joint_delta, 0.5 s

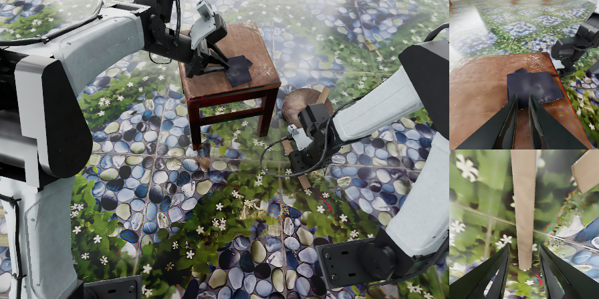R joints 8 120 39 -7 0 -3, 257 -256 27, 3 1 -100, 18 -98 0, 46. L joints -22 139 118 -36 53 51, 474 -44 264, 0 -86 -51, -100 -1 0, 20. Camera 67 18 677, 40 -7 -92, -14 -99 2

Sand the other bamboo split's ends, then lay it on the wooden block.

R497533499547501502499 L499512493488482497501
